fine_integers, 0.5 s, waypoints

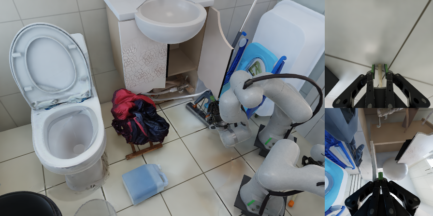R 428 -208 298, 67 -38 64, 51 86 -2, 0. L -285 -193 16, 3 6 -100, -97 23 -1, 34. Camera 221 913 1295, 32 -62 -72, -87 -49 4
42823,-20755,29827,2165,8595,-5104,0,-28495,-19325,1554,-19082,24186,483,3359

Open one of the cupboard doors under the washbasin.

41908,-21143,30672,2380,8534,-5052,0,-28596,-19166,1726,-19109,24185,550,3404
